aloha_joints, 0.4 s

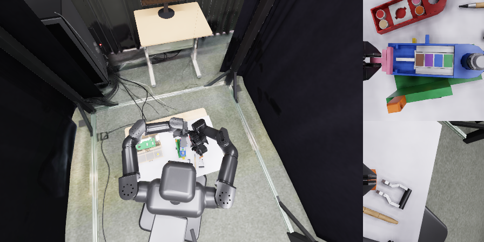R joints -81 -18 125 -69 -11 -78 85, 283 -170 83, -50 -36 -78, -58 81 0, 0. L joints -83 18 -106 -87 -11 -15 -72, 424 -9 105, 1 0 -100, -6 100 0, 7. Camera 66 -6 1294, 38 2 -92, 8 -100 2
[-1.446, 0.319, -1.845, -1.511, -0.189, -0.266, -1.258, 0.07, -1.405, -0.309, 2.184, -1.202, -0.200, -1.360, 1.477, 0.00]

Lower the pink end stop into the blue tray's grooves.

[-1.422, 0.318, -1.819, -1.506, -0.205, -0.265, -1.277, 0.00, -1.405, -0.309, 2.184, -1.202, -0.200, -1.360, 1.477, 0.00]
